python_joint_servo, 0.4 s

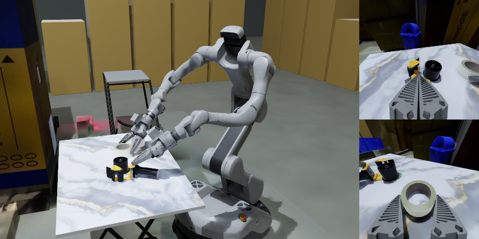R joints -61 -59 -16 -117 69 -23 -34, 578 -312 28, 80 0 -60, 0 -100 0, 111. L joints 23 6 24 -82 0 46 -27, 712 -62 81, 61 -56 -57, -68 -73 -1, 0. Base. Camera 1610 1086 835, -69 -64 -34, -68 73 0
right.servo_j([-1.071, -1.023, -0.273, -2.035, 1.208, -0.407, -0.586])
right.gripper.move(0.111)
left.servo_j([0.402, 0.109, 0.426, -1.431, -0.006, 0.802, -0.479])
left.gripper.move(0.000)
base.move(0.000, 0.000, 0.000)

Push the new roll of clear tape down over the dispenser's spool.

right.servo_j([-1.080, -1.043, -0.239, -2.069, 1.244, -0.428, -0.597])
right.gripper.move(0.093)
left.servo_j([0.400, 0.109, 0.426, -1.429, -0.007, 0.809, -0.481])
